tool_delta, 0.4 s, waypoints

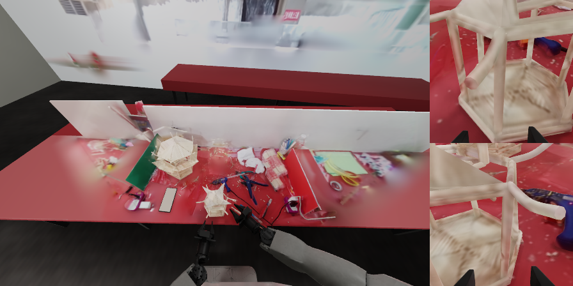R 108 822 262, -67 21 71, 73 0 68, 35. L -33 826 186, 16 22 96, 99 -1 -16, 35. Base. Camera 904, 0 73 68, 100 0 0

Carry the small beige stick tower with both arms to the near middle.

R501499483500500500501 L503499487500501500501 B500500500
